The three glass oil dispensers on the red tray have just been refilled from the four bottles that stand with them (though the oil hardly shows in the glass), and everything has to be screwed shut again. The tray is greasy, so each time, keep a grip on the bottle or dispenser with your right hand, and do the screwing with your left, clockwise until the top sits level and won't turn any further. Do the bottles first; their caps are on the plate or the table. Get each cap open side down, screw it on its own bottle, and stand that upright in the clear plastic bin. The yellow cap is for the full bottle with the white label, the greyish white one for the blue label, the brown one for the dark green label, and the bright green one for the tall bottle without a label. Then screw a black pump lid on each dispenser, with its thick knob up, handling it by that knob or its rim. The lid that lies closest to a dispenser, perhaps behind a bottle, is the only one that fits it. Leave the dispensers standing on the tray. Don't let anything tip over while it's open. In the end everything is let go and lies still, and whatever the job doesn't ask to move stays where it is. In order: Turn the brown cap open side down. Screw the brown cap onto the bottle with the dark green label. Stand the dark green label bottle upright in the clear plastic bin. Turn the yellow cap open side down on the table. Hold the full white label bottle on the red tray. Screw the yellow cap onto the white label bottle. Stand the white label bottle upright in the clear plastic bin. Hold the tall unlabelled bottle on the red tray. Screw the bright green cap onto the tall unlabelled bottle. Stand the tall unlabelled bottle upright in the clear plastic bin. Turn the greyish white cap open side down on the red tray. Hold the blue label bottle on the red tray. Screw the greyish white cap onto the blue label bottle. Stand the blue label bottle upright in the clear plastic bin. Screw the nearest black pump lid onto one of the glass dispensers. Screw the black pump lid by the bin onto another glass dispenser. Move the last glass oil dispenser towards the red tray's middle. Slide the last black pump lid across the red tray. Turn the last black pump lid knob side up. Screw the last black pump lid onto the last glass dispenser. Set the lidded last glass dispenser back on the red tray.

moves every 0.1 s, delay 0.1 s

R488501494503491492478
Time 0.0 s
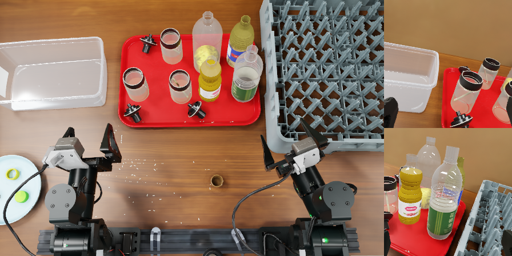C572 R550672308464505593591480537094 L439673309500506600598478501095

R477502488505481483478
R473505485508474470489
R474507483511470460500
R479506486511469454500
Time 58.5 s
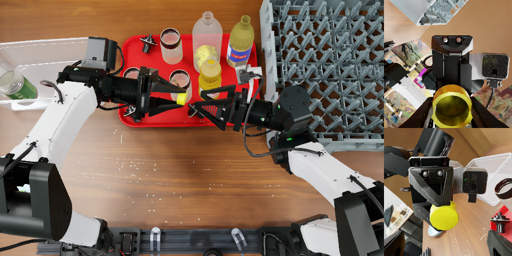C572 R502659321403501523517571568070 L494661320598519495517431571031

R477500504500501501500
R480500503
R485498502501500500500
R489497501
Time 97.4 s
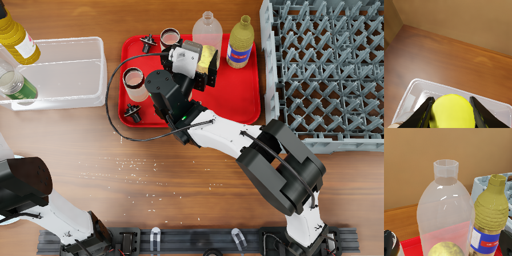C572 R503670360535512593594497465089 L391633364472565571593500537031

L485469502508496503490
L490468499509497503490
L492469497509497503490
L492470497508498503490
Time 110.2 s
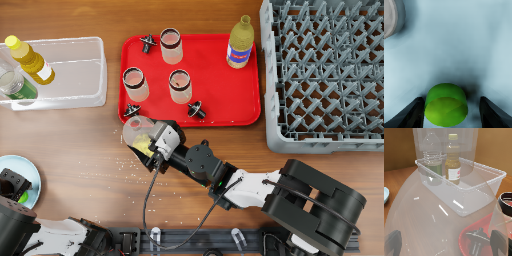C572 R467679308415512552552500585075 L384717273502600500546500589049

R501514493499498497490 L498500500
R501512495499499497490 L498500500
R501507497 L498500500
R501507497 L498500500
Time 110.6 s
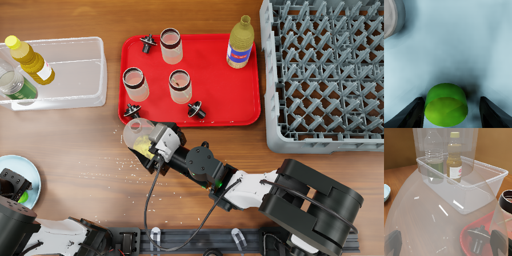C572 R467680307415512551551499586075 L384717273502600500546500589049

R501507498 L498500500
R501506499 L498500500
R501506499 L498500500
R501506499 L498500500
R501506499 L498500500
R501506499 L498500500
R501506499 L498500500
R501506499 L498500500
R501505499 L498500500
R501505499 L498500500
R501505499 L498500500
R501505499 L498500500
R501505499 L498500500
R501505499 L498500500
R501505499 L498500500
R501504500 L498500500
R500504500 L498500500
R500504500 L498500500
R500504500 L498500500
R500504500 L498500500
R500503500 L498500500
R500503500 L498500500
R500502500 L498500500
R500502500 L498500500
R500502500 L498500500
R500502500 L498500500
R500502500 L498500500
R500502500 L498500500
R500502499 L498500500
R500502500 L498500500
R500502500 L498500500
R500502500 L498500500500500500460
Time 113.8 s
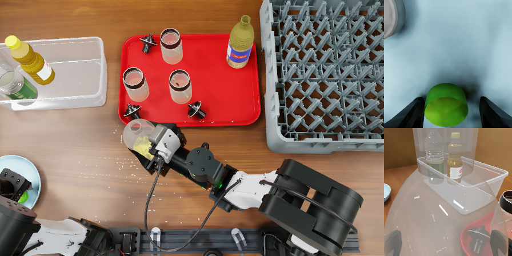C572 R467680306415512551551499586075 L384717273502600500546500589049

R500502500 L498500500500500501460
R500502499 L500501500500501500470
R500502500 L500500500499501500470
R500502500 L500500500499500500470
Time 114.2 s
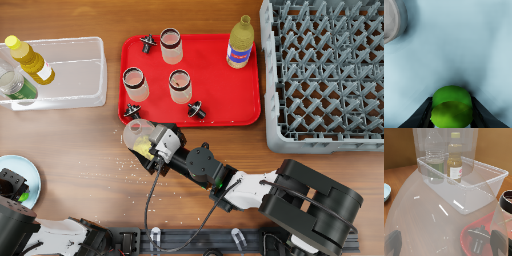C572 R467680306415512551551499586075 L384717273501600500546499589031

R500502500
R500502500
R500502500 L498496500500499501490
R500502500 L496491501
R500502500 L498478506501495502490
R500502500 L499465511502492504490
R500502500 L505448523503489506490
R500502500 L510436533505488509490
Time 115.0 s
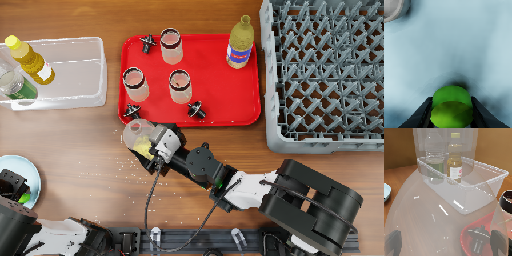C572 R467680306415512551551499586075 L387714272505600497543501590031

R500502500 L522431539507488509490
R500502500 L533432538507488508490
R500502500 L543433532507488507490
R500502500 L548434526508488506490
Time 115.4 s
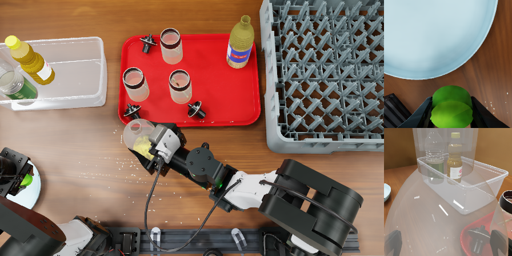C572 R467680306415512551551499586075 L397695282501600497539502592031

R500502500 L551436517509485505490
R500502500 L554437511510482504490
R500502500 L556440511512478502490
R500502500 L556442514515475501490
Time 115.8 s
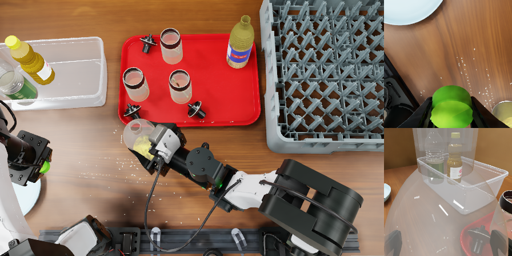C572 R467680306415512551551499586075 L416677286499600499533501594031

R500502500 L558445519518473497490
R500502499 L561447522520473494490
R500502499 L564450520519474490490
R500502500 L566454516516476487490
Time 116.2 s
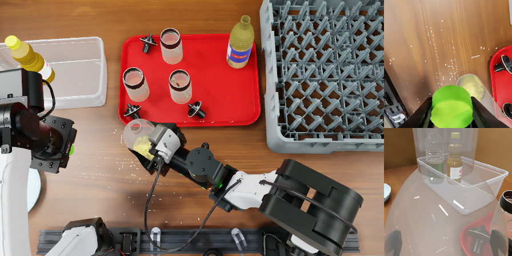C572 R467680306415512551551499586075 L436662293498599514520487597031

R500502500 L568466514508481486490
R500502500 L569479516501486487490
R500502500 L563494517495490492490
R500502500 L556501515492493495490
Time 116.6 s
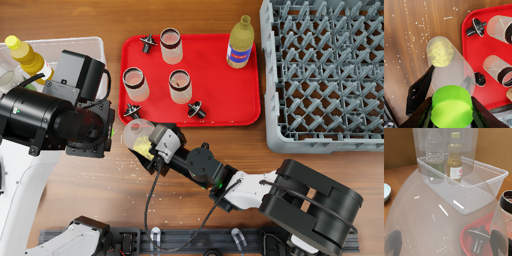C572 R467680306415512551551499586075 L459654300506598520509480597031

R500502500 L540501510494496497490
R500502500 L528498504497498498490
R500502500 L515492499500498497490
R500502500 L509489498502498496490
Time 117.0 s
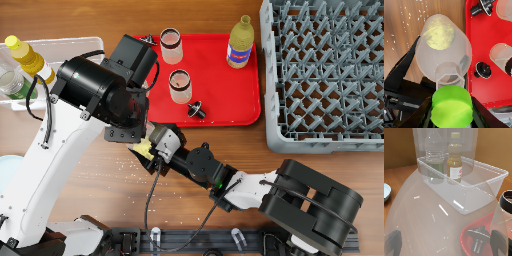C572 R467680306415512551551499586075 L471658304505599511508488599031

R500502500 L505489497503498497490
R500502500 L504489496502499497490
R500502500 L504489496502500497490
R500502500 L504489497502500497490
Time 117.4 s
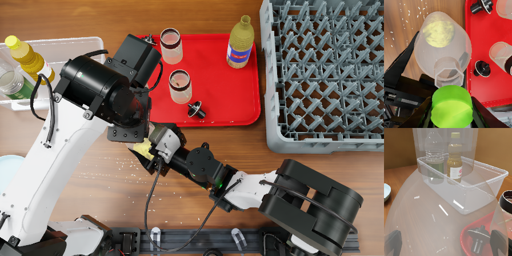C572 R467680306415512551551499586075 L472657304505599512507488599031

R500502500 L503491496502500497490
R500502500 L502494496
R500502500 L501495496
R500502499 L501496497
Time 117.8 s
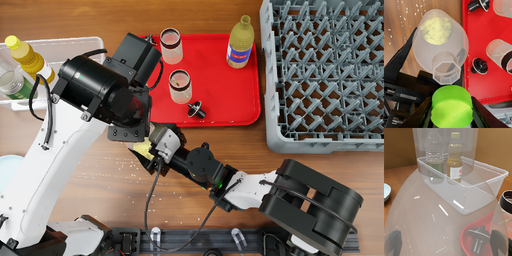C572 R467680306415512551551499586075 L473656304506599513506486599031

R500502499 L501497498
R500502500 L501498499
R500502500
R500502500
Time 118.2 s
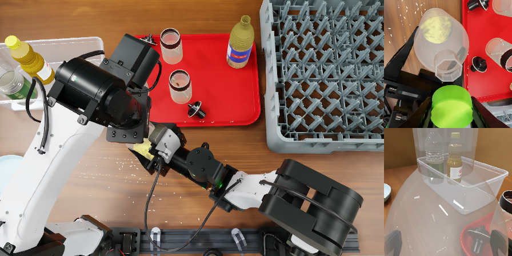C572 R467680306415512551551499586075 L473655304507599514506486599031

R500502500
R500502500
R500502500 L498502500499499501490
R500502500 L496504501498497501490
R500502499 L493508502496495502490
R500502500 L490513503494494503490
R500502500 L490515503494495503490
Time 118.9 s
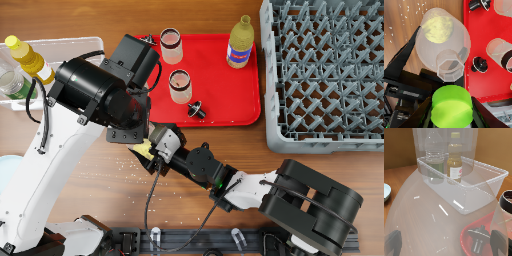C572 R467680306415512551551499586075 L473655303507599513504487599031

R500502500 L490517504493495504490
R500502500 L493516502493496504490
R500502500 L494516502493497504490
R500502500 L495514501494498503490
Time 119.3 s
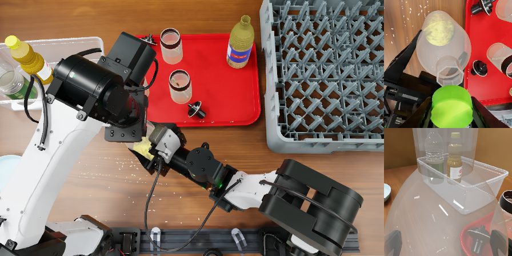C572 R467680306415512551551499586075 L472656304506599512502488599031

R500502500 L495513501495498503490
R500502500 L495513501495498503490
R500502500 L495513501495498503490
R500502500 L496512500495499503490
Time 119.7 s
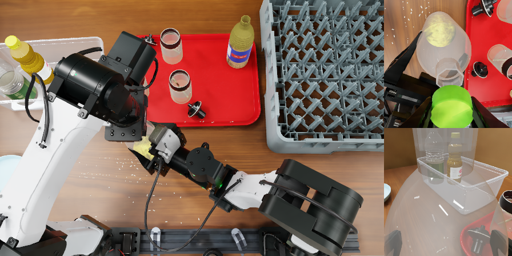C572 R467680306415512551551499586075 L471657304505599510501490600031

R500502500 L497508500497499502490
R500502500 L498504500
R500502500
R500502500
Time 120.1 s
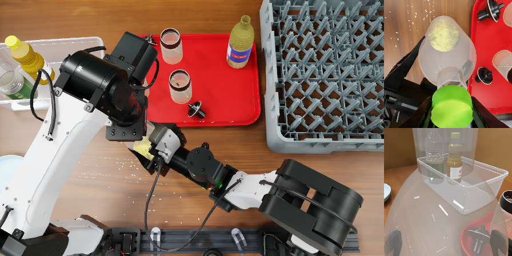C572 R467680306415512551551499586075 L470659304504600507500493600031

R500502500
R500502500
R500502500 L500502501500500500508
R500502500 L500504501499500501500
R500502500 L500508500497500502500
R500502500 L500513501495500502500
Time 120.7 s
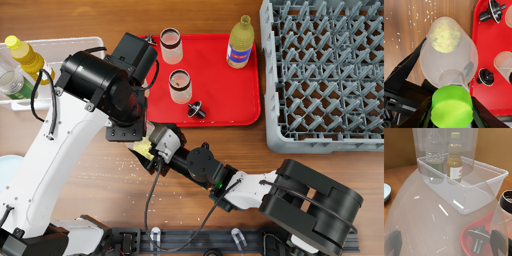C572 R467680306415512551551499586075 L470660304503600505500495600031

R500502500 L500515501494501503500
R500502500 L502516499493502502500
R500502500 L502510499496514501500
R500502500 L502509499496525501500
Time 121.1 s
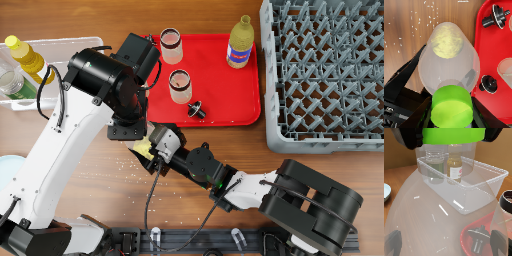C572 R467680306415512551551499586075 L469662304500600503501497600031

R500502500 L501509498496544501500
R500502500 L501508498496558501500
R500502500 L501507498497568501500
R500502500 L501506498497573501500
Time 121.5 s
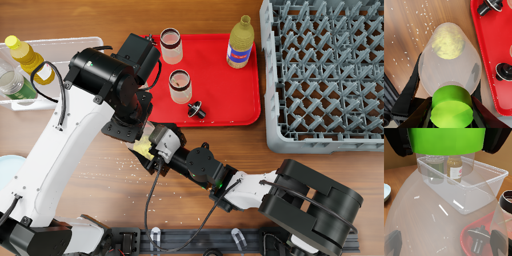C572 R467680306415512551551499586075 L469663304500600501538499592031

R500502500 L500505499498576501500
R500502499 L499505499498578501500
R500502499 L499505499498579501500
R500502499 L498505499498580501500
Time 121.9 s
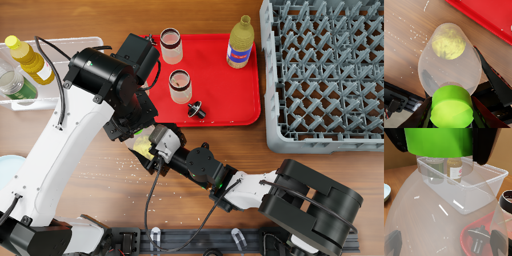C572 R467680306415512551551499586075 L468664304500600501589500545031

R500502499 L498505500498580501500
R500502500 L499505501498580501500
R500502499 L499505501498580501500
R500502499 L499505502499582502508
